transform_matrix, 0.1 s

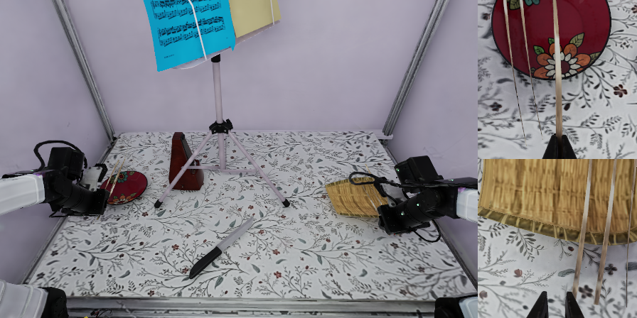R 251 -360 72, 39 4 -92, 16 -99 2, 13. L 299 408 79, 48 -2 -88, -4 -100 0, 4. Camera -177 8 663, 76 2 -65, 2 -100 -2
right matrix: 0.907 0.156 0.390 0.251 0.152 -0.987 0.041 -0.360 0.392 0.022 -0.920 0.072; gripper: 0.013
left matrix: 0.878 -0.040 0.477 0.299 -0.037 -0.999 -0.017 0.408 0.477 -0.003 -0.879 0.079; gripper: 0.004

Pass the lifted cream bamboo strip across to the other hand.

right matrix: 0.882 0.291 0.370 0.247 0.266 -0.957 0.119 -0.336 0.389 -0.006 -0.921 0.086
left matrix: 0.897 -0.143 0.418 0.256 -0.128 -0.990 -0.064 0.400 0.423 0.004 -0.906 0.082; gripper: 0.000
